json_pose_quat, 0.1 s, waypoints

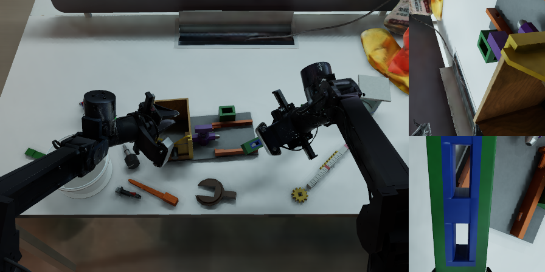R 462 -145 97, 16 41 -90, 78 49 37, 26. L 459 104 150, 54 -75 -38, -26 29 -92, 25. Camera -4 -5 852, 51 4 -86, 6 -100 0
{"right": {"position": [0.462, -0.145, 0.097], "rotation": [0.023, -0.448, -0.864, -0.228], "gripper": 0.026}, "left": {"position": [0.459, 0.104, 0.150], "rotation": [0.161, -0.273, 0.786, -0.531], "gripper": 0.025}}

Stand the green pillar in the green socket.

{"right": {"position": [0.474, -0.127, 0.123], "rotation": [0.029, -0.512, -0.791, -0.333], "gripper": 0.000}, "left": {"position": [0.458, 0.104, 0.151], "rotation": [0.160, -0.268, 0.788, -0.530]}}
